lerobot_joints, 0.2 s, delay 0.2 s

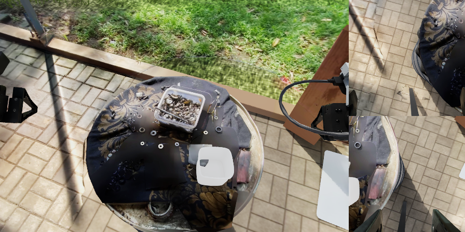R joints -8 79 96 -81 -5 -10, 294 -333 283, 44 4 -90, 7 -100 -1, 47. L joints 12 76 98 -83 6 10, 275 351 306, 49 0 -87, 0 -100 0, 98. Camera 19 -24 696, 55 4 -83, 8 -100 0
{"right_j1.pos": -7.6, "right_j2.pos": 79.5, "right_j3.pos": 95.9, "right_j4.pos": -80.6, "right_j5.pos": -5.3, "right_j6.pos": -10.0, "right_grip.pos": 48, "left_j1.pos": 11.9, "left_j2.pos": 76.0, "left_j3.pos": 98.2, "left_j4.pos": -83.4, "left_j5.pos": 5.7, "left_j6.pos": 10.2, "left_grip.pos": 100}

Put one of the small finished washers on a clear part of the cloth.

{"right_j1.pos": 1.2, "right_j2.pos": 86.8, "right_j3.pos": 91.3, "right_j4.pos": -73.4, "right_j5.pos": -1.5, "right_j6.pos": -4.2, "right_grip.pos": 33, "left_j1.pos": 11.9, "left_j2.pos": 76.0, "left_j3.pos": 98.2, "left_j4.pos": -83.4, "left_j5.pos": 5.7, "left_j6.pos": 10.2, "left_grip.pos": 100}
